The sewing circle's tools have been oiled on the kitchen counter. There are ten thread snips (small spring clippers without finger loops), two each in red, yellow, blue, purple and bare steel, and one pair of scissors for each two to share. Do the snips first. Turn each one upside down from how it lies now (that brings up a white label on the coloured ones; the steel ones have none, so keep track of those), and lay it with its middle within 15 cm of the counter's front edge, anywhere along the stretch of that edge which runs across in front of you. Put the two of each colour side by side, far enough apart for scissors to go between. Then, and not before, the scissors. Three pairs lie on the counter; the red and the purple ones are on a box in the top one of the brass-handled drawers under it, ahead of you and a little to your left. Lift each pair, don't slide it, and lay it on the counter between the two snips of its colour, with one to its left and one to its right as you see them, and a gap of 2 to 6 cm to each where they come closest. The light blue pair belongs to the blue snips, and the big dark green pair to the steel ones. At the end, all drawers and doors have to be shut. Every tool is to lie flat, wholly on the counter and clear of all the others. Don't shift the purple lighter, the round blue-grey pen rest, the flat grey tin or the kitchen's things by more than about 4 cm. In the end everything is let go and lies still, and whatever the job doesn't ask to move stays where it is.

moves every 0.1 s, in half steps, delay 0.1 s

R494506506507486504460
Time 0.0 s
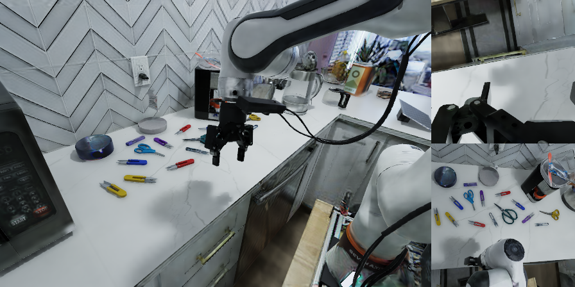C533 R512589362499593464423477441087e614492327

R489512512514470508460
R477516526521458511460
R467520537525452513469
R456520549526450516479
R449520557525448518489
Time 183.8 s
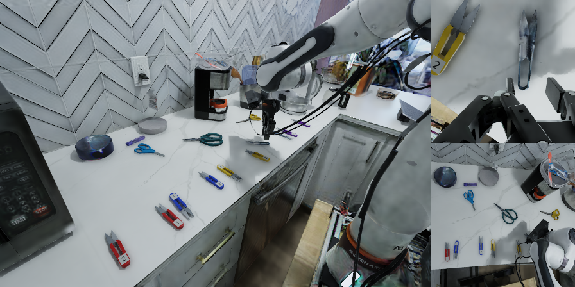C533 R558614443501600496502504600042e599493348

R499530497507504504500
R498528499507502504500
R498526499507502504500
R498524499507502504500
R497520501505502503500
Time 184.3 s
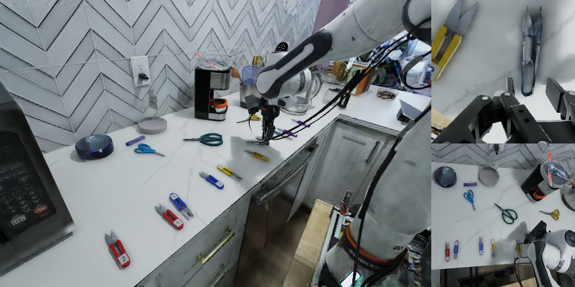C533 R558617443501600497503503600042e598493349

R497516501505502503500
R496512503505500503500
R495510502504500505500
R495510502504500505500
R495510502504500505500
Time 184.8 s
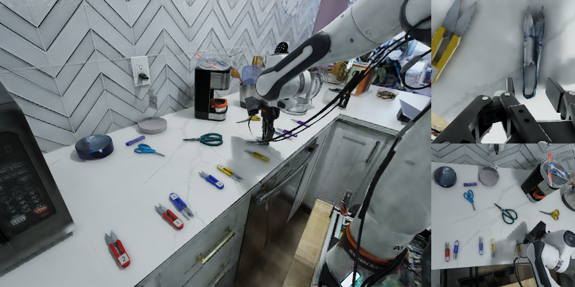C533 R558618443501600497504503600042e598494349

R496510500
R496510498
R499506497501500503460
R498502499502500501460
R498500499502500501461
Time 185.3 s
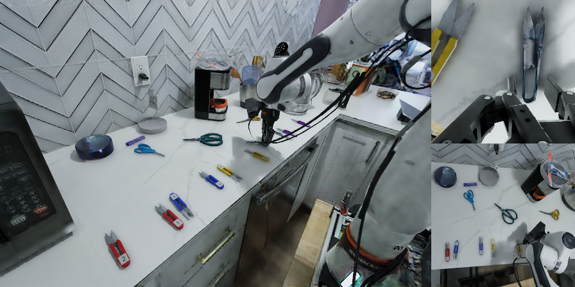C533 R558620443500600499504501600028e598494349

R498498499500500500472
R498498499500500500482
R499498497500500500486
R499498497500500500486
R499498497500500500486
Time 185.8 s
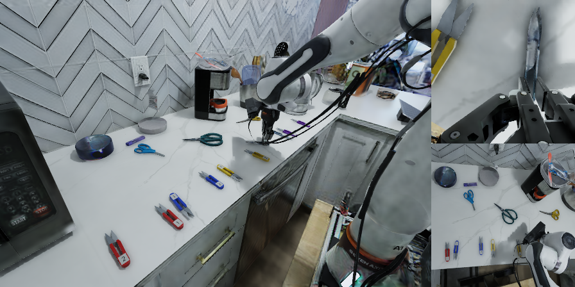C533 R557620443499600499504501600014e599493348

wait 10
R502476501
R502454501
R500442500500484500490
R501436498498466499490
R501444498497452496490
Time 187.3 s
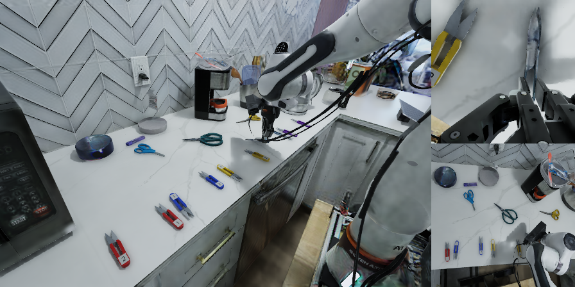C533 R556615443498600500500500600014e600493346

R503454499497442496490
R504466500497440496490
R504474500498438495490
R504482500498438495490
R504486502498436495490
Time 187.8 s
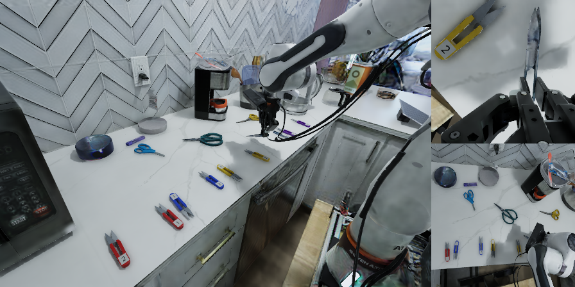C533 R554608442497600500463499593014e603492343

R504490502497436494490
R504494500497436494490
R505494503497436494490
R505494503498438495490
R505494503498438495490
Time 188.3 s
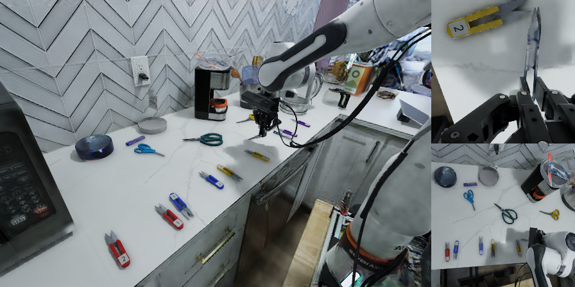C533 R553608441498600500435499576014e604492342

R505494503498436495490
R504494502497436496490
R504494502497436496490
R504494502498438495490
R504494502498438495490
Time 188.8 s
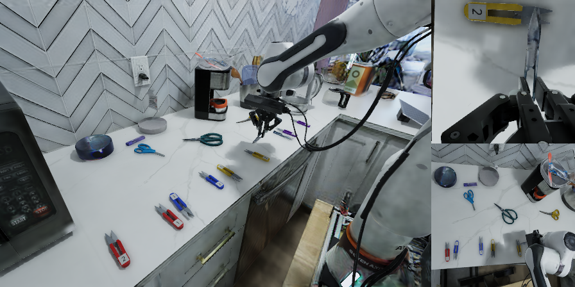C533 R551608440499600499410499544014e604492342

R504494502500436496490
R504494502500436496490
R505494503500436496490
R505494503499436497490
R505496503499436497490
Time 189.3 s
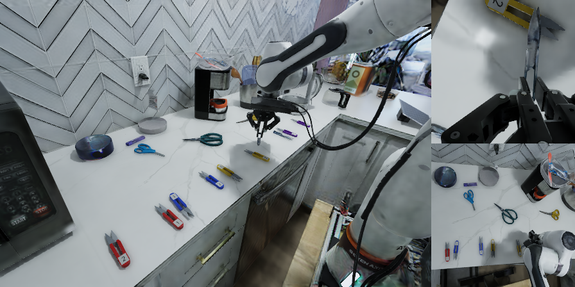C533 R549608439499600499400499509014e604492342

R505496503500438496490
R504498502500438496490
R502498501500436496490
R504502502500436496490
R504504502500436496490
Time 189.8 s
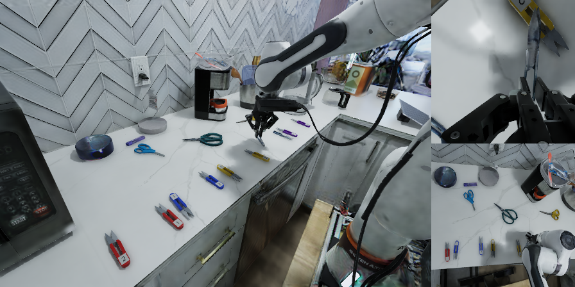C533 R547608437500600499403499476014e604492343

R505508503500436496490
R506510506500436496490
R506514506502436496490
R506518510501438498490
R507526513501446498490
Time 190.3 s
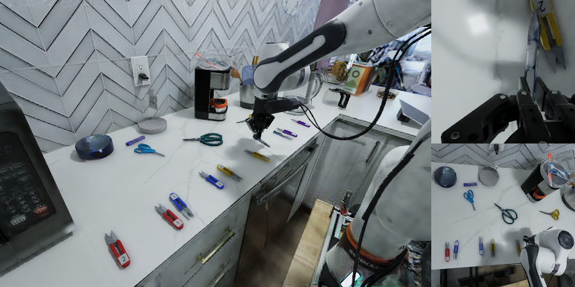C533 R546609435500600498420499440014e604492343

R506532514503456499490
R505534516503466499490
R502534517503476499490
R501532519501484498490
R501530519501490498490
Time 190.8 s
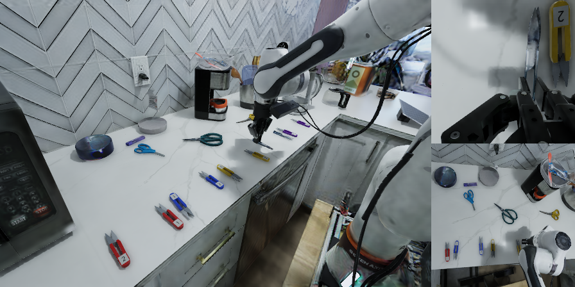C533 R546613435501600499429500429014e603492344

R500528521501492498490
R501528519503494499490
R500522518502494501490
R500516518
R500510518
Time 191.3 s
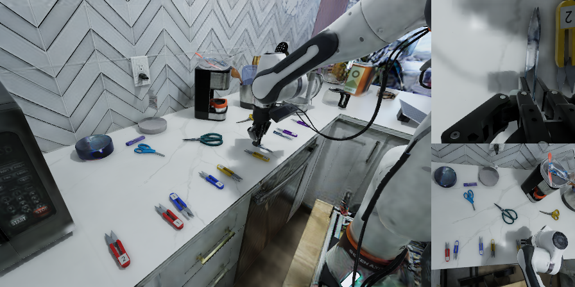C533 R546617435502600499430501429014e602493345

R500508518
R500508518
R500508518
R500508516
R498504512
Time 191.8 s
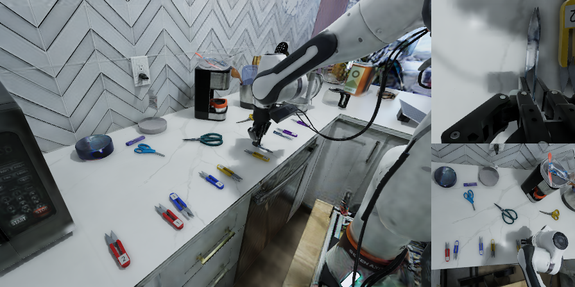C533 R547618436501600500431500427014e601493346

R497502510
R496498507
R498498504
R499498502
hold
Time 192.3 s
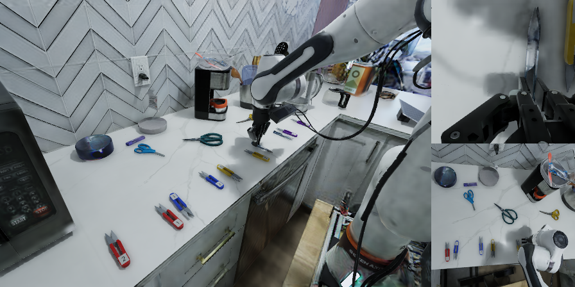C533 R546618437501600500432501427014e600493347

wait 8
R502506496
R502514496
R502514496500500500515
R501514498500500500515
R501510498500500500514
R500506500500500500506
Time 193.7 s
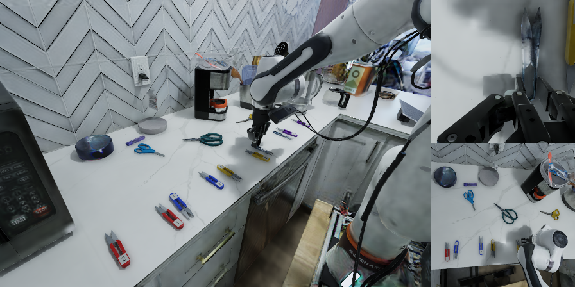C533 R546619437502600499431500427028e599493348

R500506500
R500504500
R500504500
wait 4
R500484500
R500466500
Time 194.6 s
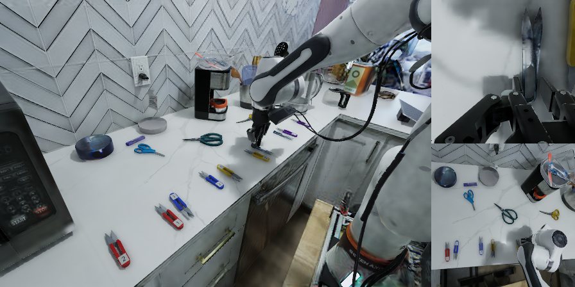C533 R546619437501600499431500427028e599493347

R488442501502490501500
R477418501500480500500
R458414498499472497516
R444420499499468497516
R431438502498466495513
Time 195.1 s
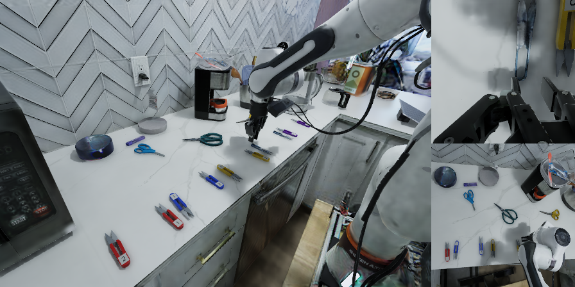C533 R540610439499600501440500420040e600493347

R423454504498466495500
R418466506497468494500
R413474510497468494500
R411482514495468493500
R408484514496468491500
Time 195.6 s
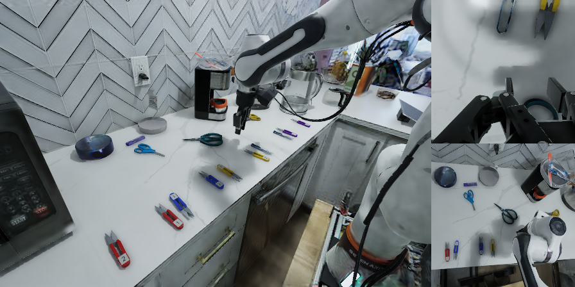C533 R523603439498600502461501408044e594494349

R407488516496470491500
R406490515497470494500
R406494515497468494500
R408496514497468494500
R408498514495468493500
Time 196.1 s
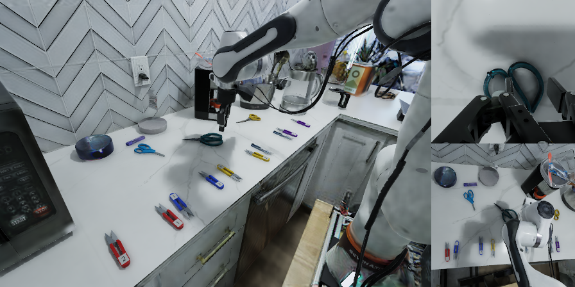C533 R505603441499600502480502402044e582498353

R408498514495470493500
R433498512497478494500
R439500513496480495500
R445498509496482495500
R449496507496482495500
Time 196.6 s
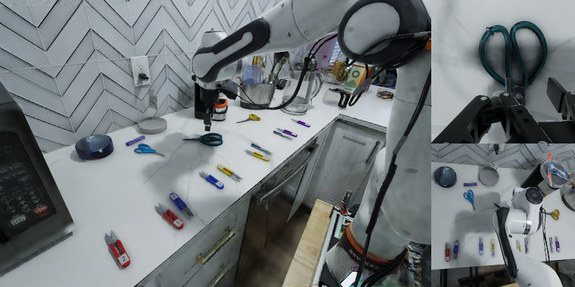C533 R493604443499600503494502400044e573502357

R459494505496486495500
R464498503496486495500
R471500503496486495500
R477500501496488495500
R479500500495488497500
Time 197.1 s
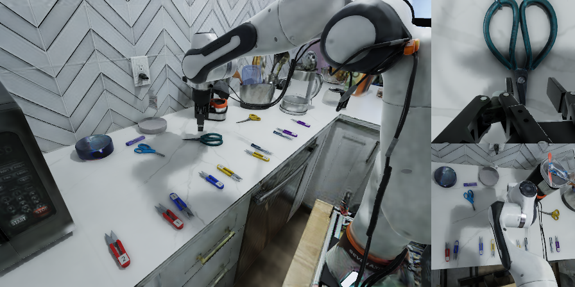C533 R486606444500600503504503400044e568505359

R479498500495490497500
R481498501495490497500
R482496500495490497500
R487496500495492497500
R492494498495494497500
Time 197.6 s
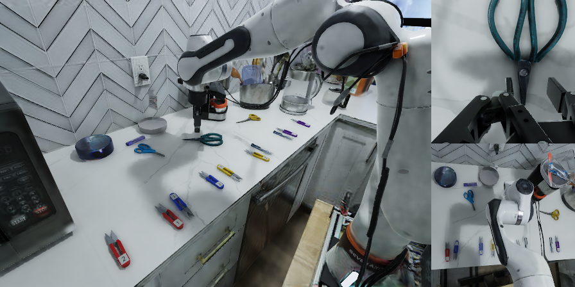C533 R483607444500600503511503401044e566507360

R496490498495498497500
R499488497495500497500
R499488497495500497500
R500488496495500497500
R501490498
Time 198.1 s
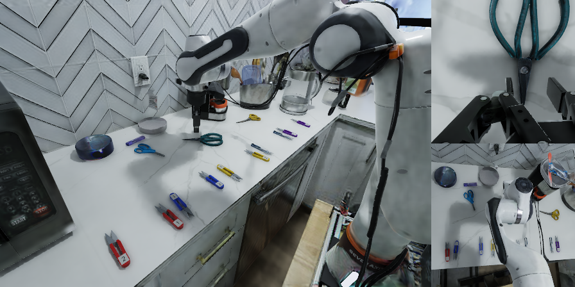C533 R482607444500600502512502401044e565508361

R500494500
hold
hold
hold
hold
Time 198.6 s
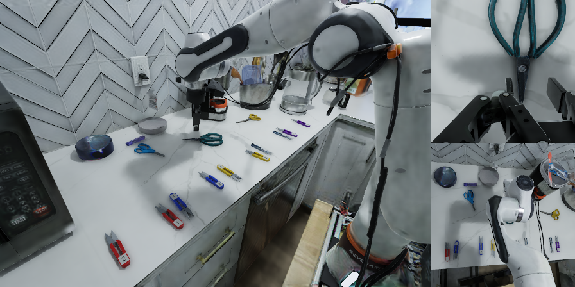C533 R482606444501600501512501401044e565508362

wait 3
R502522501
R502538501
R502546501
R502550501
R499548502
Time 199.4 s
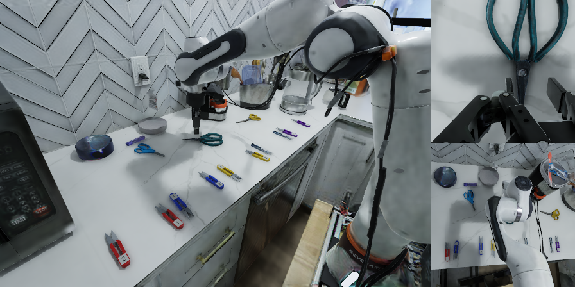C533 R483612444503600500512499401044e564510363

R498540504
R497534501
R497526501
R497522501
R497522501
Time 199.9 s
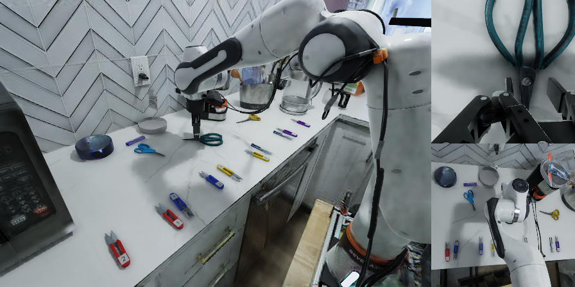C533 R483617444504600500512499401044e562511364

R497520501
R497518501
R498514499
R498510499
R498508499
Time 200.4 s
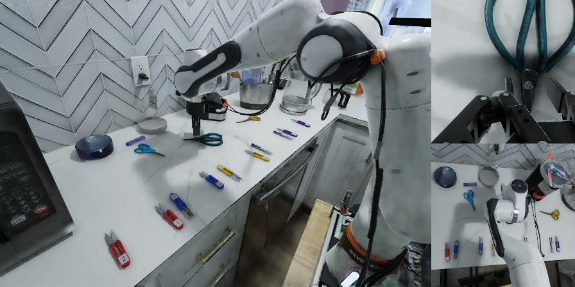C533 R483618444504600500512500401044e562512364

R498508499
R498508499
R499508497
R500506496
R500500496499500502460
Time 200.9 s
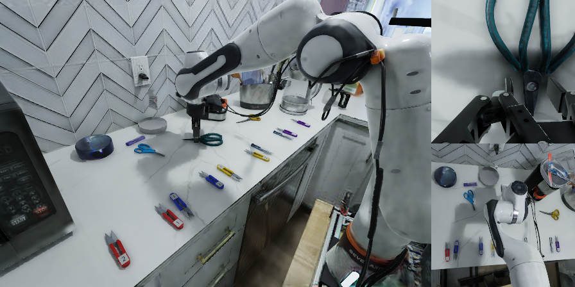C533 R482620445502600501512501401042e562512364

R502496496499500502460
R502496496499500502460
R504498497500500500470
R504498497500500500480
R504498497500500500481
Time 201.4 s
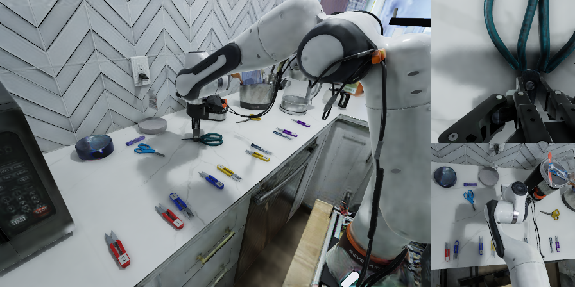C533 R482620445501600501511501401019e562511364

R504498497500500500481
hold
hold
hold
hold
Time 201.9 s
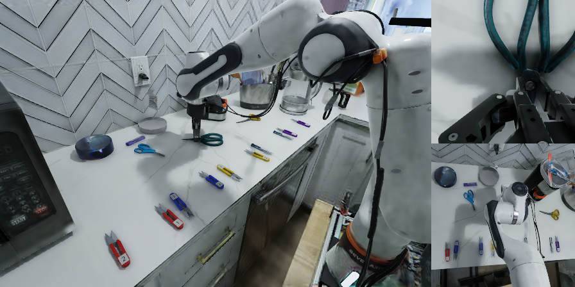C533 R483620444501600501511501401019e562511364

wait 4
R499476502
R499456502
R519436503498510499490
R541424504499520497490
R570434505497528496490
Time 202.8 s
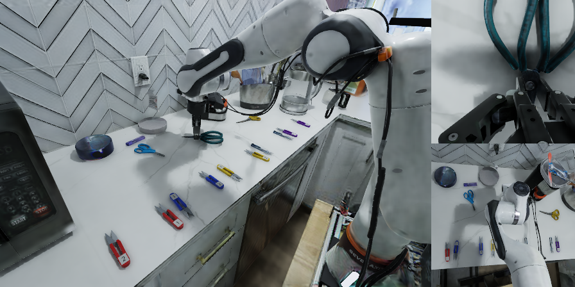C533 R484613445499600501508501400019e566508362

R589448507498532495490
R604468506498534495490
R612482503499534493490
R612490503501532494490
R609492504501532494490
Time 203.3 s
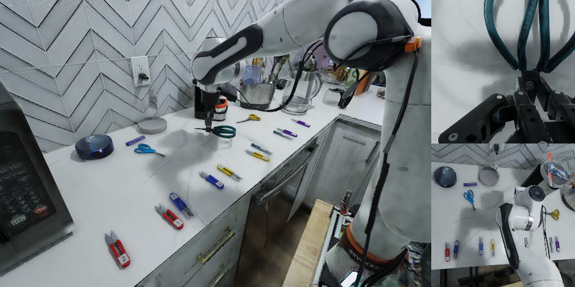C533 R500608447500600499492499400019e574503360

R605492506502532496490
R602492509504532497490
R603492512506532497490
R602492514506532497490
R600492513504532497490
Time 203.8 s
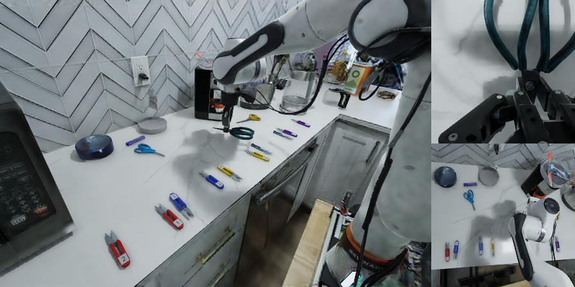C533 R518609448500600498475499403019e583499357

R600490513504532497490
R602490514504534497490
R601490515505534496490
R599490514505532496490
R599492514506532497490
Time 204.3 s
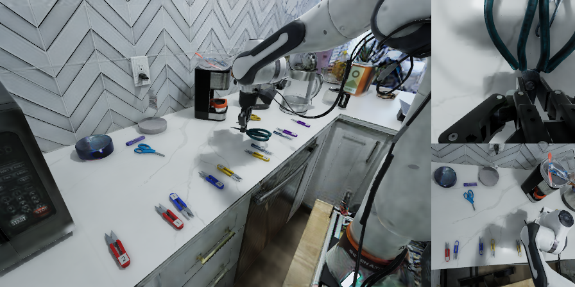C533 R538608450501600498457498410019e591496353

R596494515505532498490
R596496515504532497490
R587498515504530497490
R578500515505528496490
R567504515505528496490
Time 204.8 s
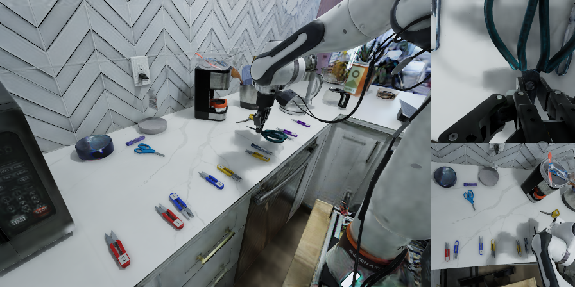C533 R554610451500600498443498418019e597494351

R558506515505528496490
R540504515505522496490
R531510514505518496490
R524514515505516496490
R522516514505514496490
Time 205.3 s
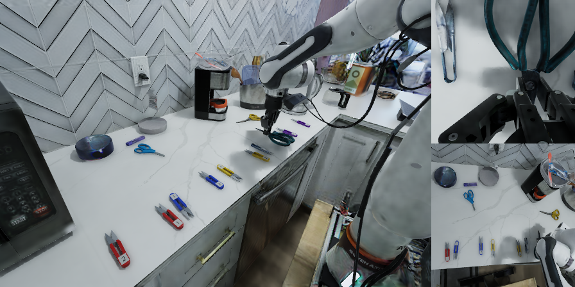C533 R560612451500600498436499423019e599494351

R521512516502512496490
R516512517502510496490
R512512520502508496490
R509516521504508497490
R508518520502508496490
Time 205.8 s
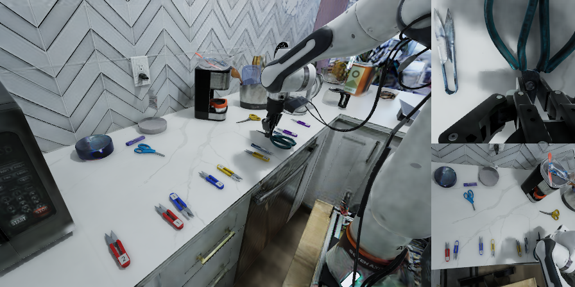C533 R562615451500600499434499425019e599494351

R507520522502508496490
R505514521502508496490
R504510522502508496490
R504504522502508496490
R502502522502508496490
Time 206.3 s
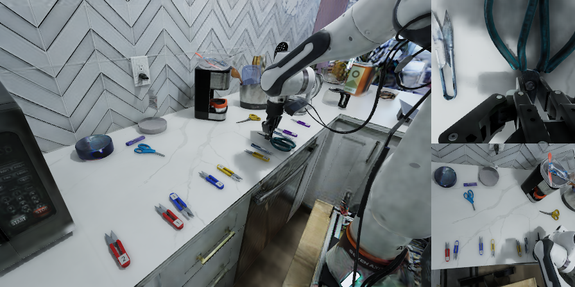C533 R562617451501600499434499425019e598494352

R502500522503508499490
R502500522503508499490
R503500520501506498490
R500500516
R498500512
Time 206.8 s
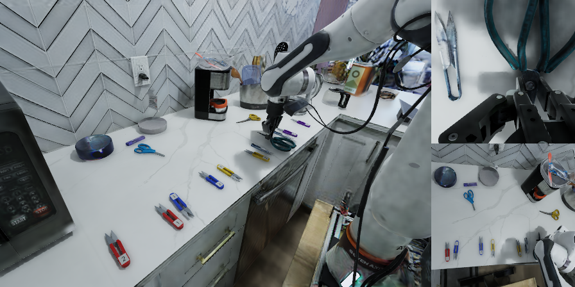C533 R563617453501600500432500427019e598494352

R496500507
R496500500
R497498496
R500498496
R501498494
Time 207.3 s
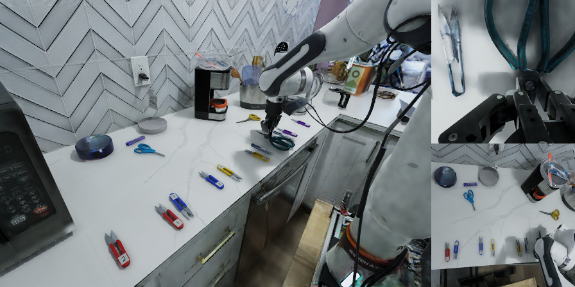C533 R562617454501600500432501427019e596495353

R503498495
R501498494
R501498494
R501498494
R500498496
R500496496
R499496497
R499496497
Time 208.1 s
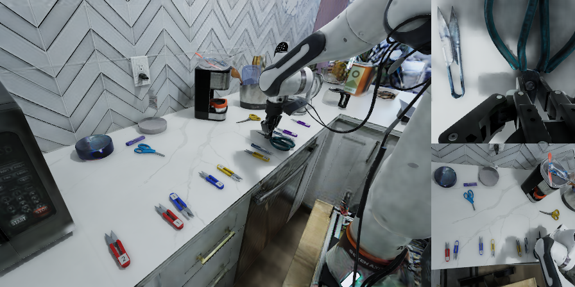C533 R562617453501600499431500427019e596495353

R498496499
R500504500
R500514500
R501514498500498500518
R501514498500498500518
R503514499501498498518
R503514499501498498510
R503514499
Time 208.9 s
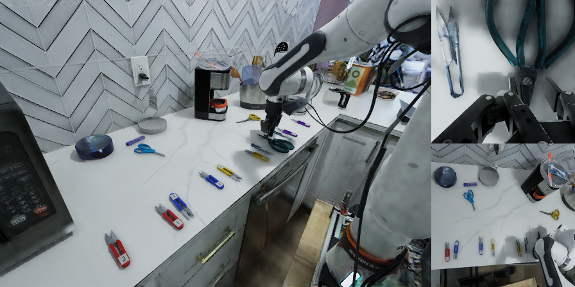C533 R562617453501600499431500427037e596495353

R503514499
R502514501
R502512501
R502510505
R501506507
R501502507
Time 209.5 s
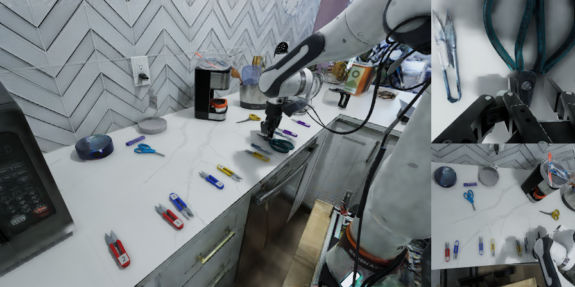C533 R562619453502600499431500427037e596495354

R500482504
R501462503
R497434510497510496500
R493410517491520491500
R487404534484534487505
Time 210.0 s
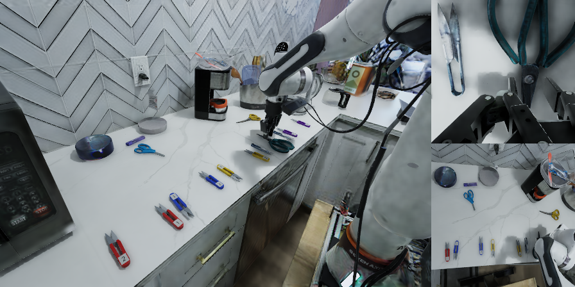C533 R561613455502600498429500430038e595495355

R480410550482544483505
R473432567482552483500
R467456578480556482500
R467476580478560486500
R470484581478560486500
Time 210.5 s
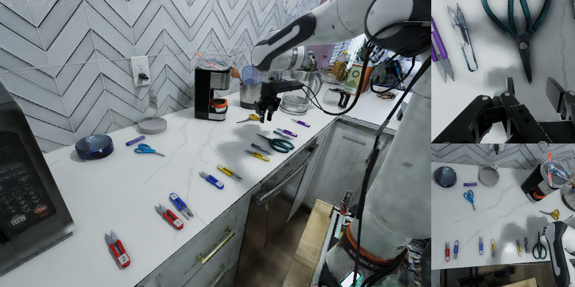C533 R557601464506599489413499451042e589499361

R471488580481562490500
R473486576482562491500
R474486570483562493500
R474486566482562495500
R474486561484562496500
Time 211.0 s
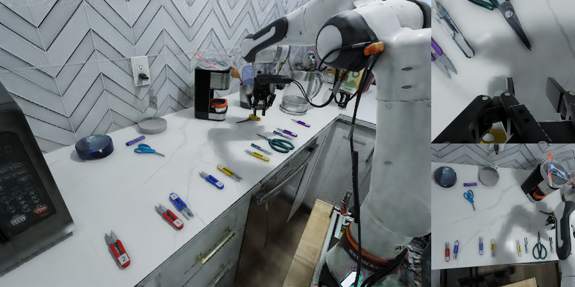C533 R552601476503598478401499485042e579509375

R475488559484562496500
R474490557486562497500
R473490554486562497500
R475490550488562498500
R476488549487562500500
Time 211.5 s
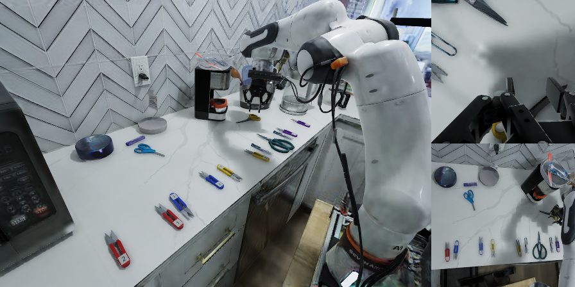C533 R549602487493596474402499521042e576519386

R476488544487562500500
R477488542488560501500
R483488527489544499500
R483488523491542500500
R483488518490540502500
